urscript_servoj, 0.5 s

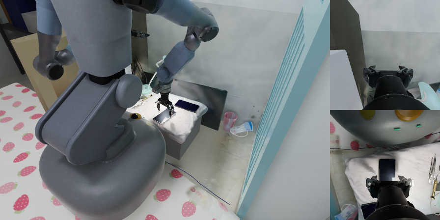R joints 4 76 -104 73 -23 -1 -35, 325 -85 88, 0 0 -100, 15 99 0, 95. L joints 72 -80 -32 -116 -9 24 6, 542 214 496, 96 -14 -24, -15 -99 0, 104. Camera -499 -594 905, 66 41 -63, 53 -85 1
servoj([0.0771, 1.3223, -1.8153, 1.2799, -0.4066, -0.0121, -0.6192]) # right
rq_move(20) # right
servoj([1.2546, -1.3961, -0.5667, -2.0261, -0.1580, 0.4193, 0.1075]) # left
rq_move(0) # left

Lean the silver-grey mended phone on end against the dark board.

servoj([0.0288, 1.3201, -1.7795, 1.2330, -0.4464, 0.0075, -0.6252]) # right
rq_move(30) # right
